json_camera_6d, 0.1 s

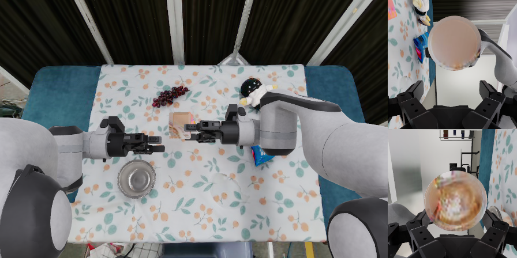R -22 12 727, -100 0 -2, -2 35 94, 79. L -101 49 715, 100 0 2, 1 -36 -93, 85. Camera 865, 0 -36 -93
{"right": {"position": [-0.022, 0.012, 0.727], "rotation": [-0.008, -0.937, 0.350, -0.018, 0.350, 0.936], "gripper": 0.079}, "left": {"position": [-0.101, 0.049, 0.715], "rotation": [-0.010, -0.933, 0.359, 0.013, -0.359, -0.933], "gripper": 0.085}}

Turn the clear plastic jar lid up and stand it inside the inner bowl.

{"right": {"position": [-0.022, 0.015, 0.726], "rotation": [-0.017, -0.933, 0.359, -0.010, 0.359, 0.933], "gripper": 0.039}, "left": {"position": [-0.101, 0.048, 0.715], "rotation": [-0.010, -0.934, 0.358, 0.014, -0.358, -0.934], "gripper": 0.085}}
